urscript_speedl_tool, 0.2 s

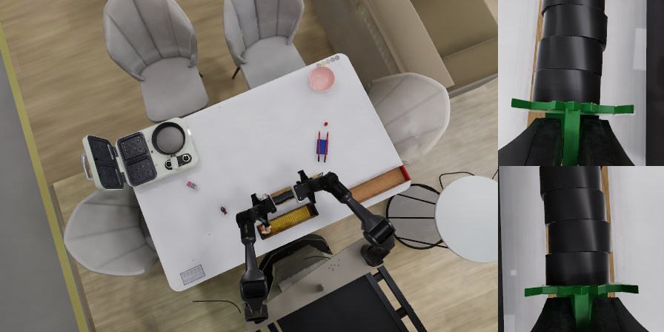R 211 1387 86, -45 89 -12, -37 -6 93, 7. L 69 1392 21, 44 87 22, 40 3 -91, 7. Camera 1497, -1 99 15, 100 1 0

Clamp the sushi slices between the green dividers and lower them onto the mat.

speedl(in_tool([0.021, -0.043, -0.053, -0.05, 0.01, 0.00]), a=5) # right
rq_move(255) # right
speedl(in_tool([0.031, 0.045, -0.045, 0.02, 0.00, 0.00]), a=5) # left
rq_move(255) # left
